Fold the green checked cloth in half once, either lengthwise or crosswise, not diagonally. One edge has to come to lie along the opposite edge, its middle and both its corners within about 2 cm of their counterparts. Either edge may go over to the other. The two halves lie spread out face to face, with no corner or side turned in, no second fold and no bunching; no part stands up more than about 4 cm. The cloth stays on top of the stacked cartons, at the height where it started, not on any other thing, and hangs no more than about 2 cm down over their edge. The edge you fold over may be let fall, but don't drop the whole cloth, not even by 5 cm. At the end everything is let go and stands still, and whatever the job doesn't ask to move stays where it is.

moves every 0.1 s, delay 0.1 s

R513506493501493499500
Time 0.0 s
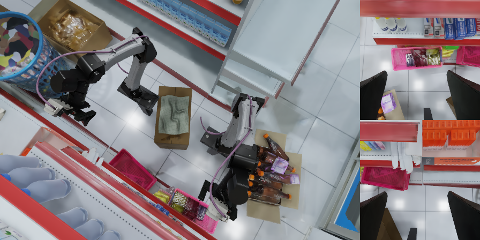C578 R397721294457555428414501552087 L530719211456553427415502553087

R526513487503487497500
R545522481505478496489
R557525480505473496489
R568529484506468496487
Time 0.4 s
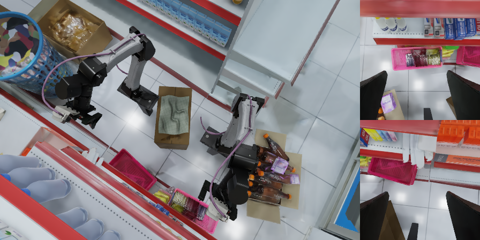C578 R409727288473561425407503535075 L530719211456553427415502553087

R574530488507467497493
R577532496507466498488
R577533502507467499492
R574534512508468500489
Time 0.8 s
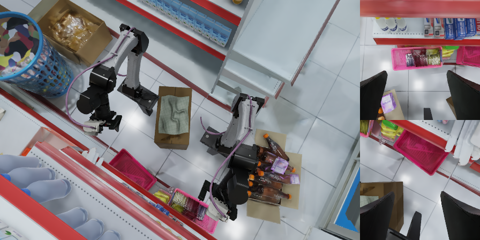C578 R431737285502567426400505502064 L530719211456553427415502553087

R571534518508469501493
R566535525508471503489
R563536530507472503492
R558537536506473504489
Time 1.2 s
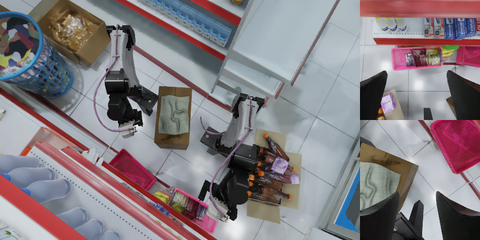C578 R460751294531575442409506459048 L530719211456553427415502553087

R555537539506473505493
R549538545505473506489
R545539547505474506493
R538541552504474507500
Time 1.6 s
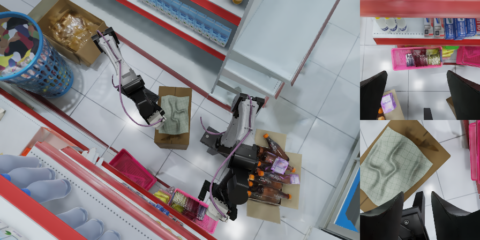C578 R480765310545581464431506428035 L530719211456553427415502553087

R533541554503474507500
R525544556502473508500
R520544556502473509500
R511542551501475509500
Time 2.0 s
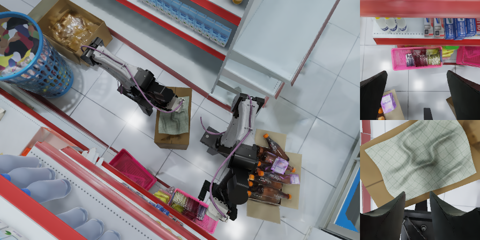C578 R490777328550585481458504409034 L530719211456553427415502553087

R506539546500477509500
R500533537498481507500
R499527530498484505500
R498520520498489504500
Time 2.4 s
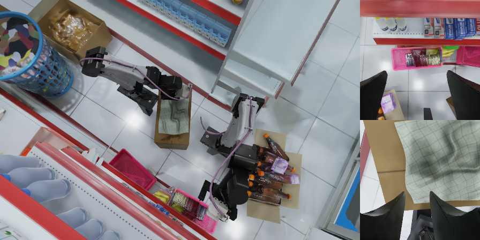C578 R493791345543590497489502401034 L530719211456553427415502553087

R498515514498492503500
R499509507498496501500
R499505502
R500502499
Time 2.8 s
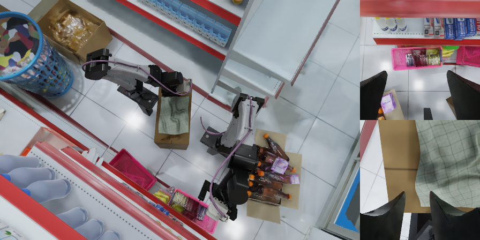C578 R492795349541591499496501400034 L530719211456553427415502553087

hold
hold
R503503499
R505504498
